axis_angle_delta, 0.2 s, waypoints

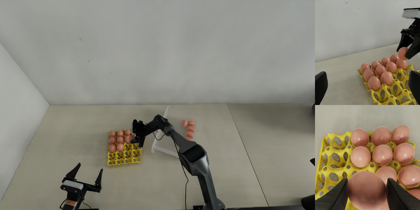R 381 83 125, -6 72 -69, 100 4 -4, 44. L 182 254 215, 97 -21 -12, -22 -97 -13, 99. Camera -49 -26 968, 63 -4 -78, -3 -100 3

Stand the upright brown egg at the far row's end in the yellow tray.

right position: -1.1 1.3 -0.4; rotation: 0.69 0.70 -0.16 5.6; gripper: 4.0
left position: 0.0 0.0 0.0; rotation: -0.97 0.16 -0.20 0.1; gripper: 9.9
